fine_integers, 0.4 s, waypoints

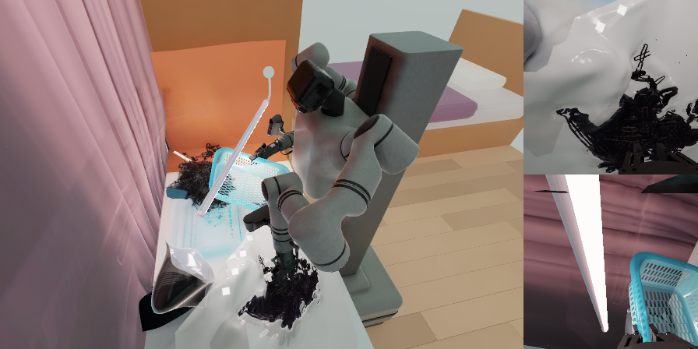R 209 -128 237, 87 50 1, 11 -18 -98, 15. L 180 265 91, -7 21 -98, -91 -42 -2, 25. Camera 330 615 840, -15 -73 -67, -98 20 0
20895,-12844,23714,-15071,6722,-9779,1469,17953,26517,9111,-25208,16135,2567,2515

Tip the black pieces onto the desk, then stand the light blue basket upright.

20219,-13868,24005,-15309,6796,-9863,0,17948,26528,9102,-25209,16134,2577,2514
